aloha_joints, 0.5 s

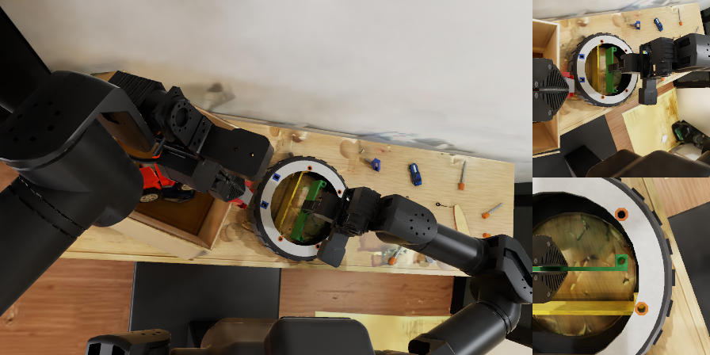R joints -79 -67 92 -136 12 2 86, 297 -163 74, 0 0 -100, 34 94 0, 5. L joints 6 137 29 -111 85 10 -77, 314 113 419, -20 -54 -82, -94 34 0, 0. Camera 277 230 1019, 9 -27 -96, 8 -96 28
[0.105, 2.396, 0.510, -1.933, 1.481, 0.181, -1.347, 0.00, -1.386, -1.167, 1.612, -2.382, 0.208, 0.043, 1.492, 0.05]

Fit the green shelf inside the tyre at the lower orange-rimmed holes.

[0.105, 2.396, 0.510, -1.933, 1.481, 0.181, -1.347, 0.00, -1.371, -1.173, 1.626, -2.376, 0.232, 0.037, 1.477, 0.00]
